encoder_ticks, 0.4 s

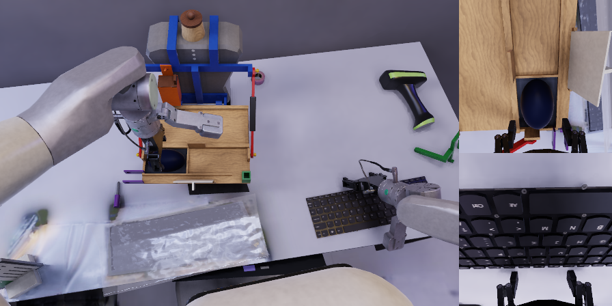R joints 81 92 -129 -119 -84 -9 29, 312 -383 14, 51 -2 -86, 3 100 0, 69. L joints -115 25 127 -87 -42 34 -62, 447 123 161, 2 -1 -100, -98 21 -2, 66. Camera 124 29 848, 38 -9 -92, -22 -98 0
2965,3090,586,690,1097,1944,2373,69,743,2330,3491,1058,1569,2440,1343,66

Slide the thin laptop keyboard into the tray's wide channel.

2953,3128,575,668,1066,1950,2364,70,743,2330,3491,1058,1569,2440,1343,66
